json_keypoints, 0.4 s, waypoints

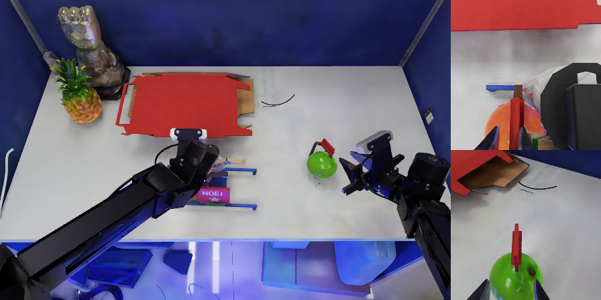R 383 -324 153, 81 41 -43, 46 -89 0, 30. L 394 47 137, 65 -6 -76, -10 -99 -1, 15. Camera 4 -4 846, 52 -4 -85, -7 -100 0
{"right": {"points": [286.2, -373.2, 204.7, 371.5, -301.6, 153.4, 394.2, -345.9, 153.5]}, "left": {"points": [316.3, 53.8, 228.3, 392.1, 29.5, 136.9, 395.7, 64.0, 137.2]}}

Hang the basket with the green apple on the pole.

{"right": {"points": [286.2, -373.1, 204.7, 371.6, -301.8, 153.4, 394.1, -345.8, 153.5]}, "left": {"points": [299.5, 54.8, 253.3, 375.7, 29.1, 162.5, 379.6, 64.4, 162.8]}}
